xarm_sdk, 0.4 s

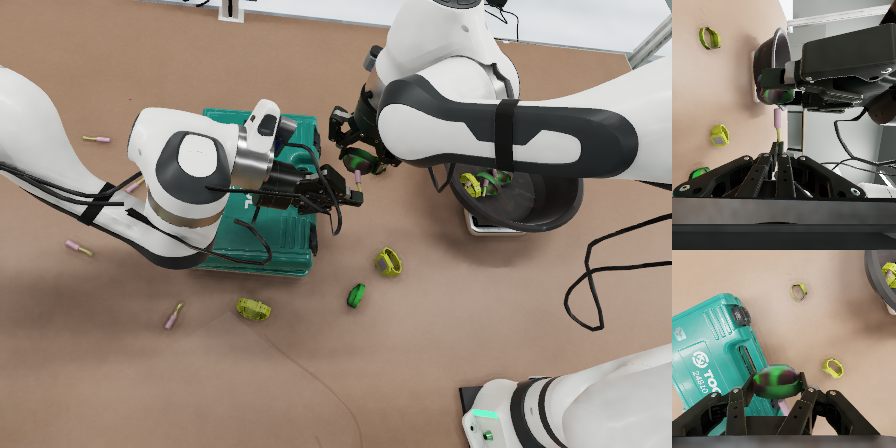R 426 -198 206, 0 0 -100, -39 -92 0, 61. L 346 -183 211, -3 -98 -21, 0 -21 98, 6. Camera -1 -2 851, 42 -20 -89, -6 -98 20
right.set_servo_cartesian([425.7, -197.9, 205.9, 179.8, 0.1, -23.1])
right.set_gripper_position(577)
left.set_servo_cartesian([346.2, -182.9, 210.8, 102.0, 0.1, -1.5])
left.set_gripper_position(55)

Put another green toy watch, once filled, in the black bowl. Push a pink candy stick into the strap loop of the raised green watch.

right.set_servo_cartesian([425.7, -198.0, 206.0, 179.8, 0.1, -23.1])
right.set_gripper_position(195)
left.set_servo_cartesian([373.0, -181.9, 211.8, 102.0, 0.2, -1.5])
left.set_gripper_position(1)
